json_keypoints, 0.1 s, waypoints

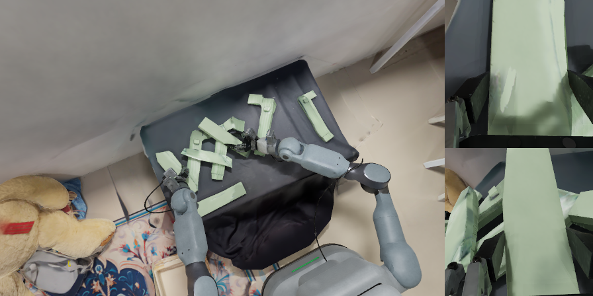R 756 65 64, 62 67 -42, 55 -74 -37, 64. L 740 355 28, 54 -2 -84, 25 -95 18, 76. Camera 491 239 1496, 17 -9 -98, -46 -89 0
{"right": {"points": [682.3, -14.8, 114.0, 733.1, 96.4, 79.3, 779.3, 34.2, 47.9]}, "left": {"points": [675.4, 357.3, 129.3, 752.1, 309.4, 37.0, 728.4, 401.0, 19.7]}}

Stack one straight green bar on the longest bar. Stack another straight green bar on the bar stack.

{"right": {"points": [682.2, -13.0, 115.9, 744.8, 82.9, 74.0, 768.6, 50.9, 58.3]}, "left": {"points": [675.3, 357.3, 129.9, 747.6, 328.1, 34.5, 734.2, 381.4, 24.4]}}
